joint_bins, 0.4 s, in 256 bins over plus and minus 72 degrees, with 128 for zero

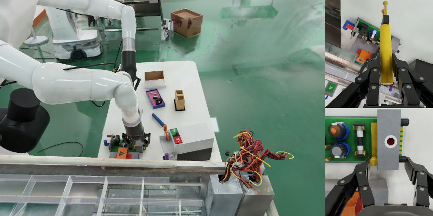R joints 97 -78 -81 33 -93 -68 16, 464 -84 37, 2 26 -97, 100 3 3, 54. L joints -88 49 65 -55 65 74 155, 393 125 151, 5 -67 -74, 86 41 -31, 18. Camera 623 -801 876, -5 77 -64, 100 6 -1

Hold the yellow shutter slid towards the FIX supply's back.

128 128 128 128 128 128 128 106 126 127 132 137 122 131 70 0
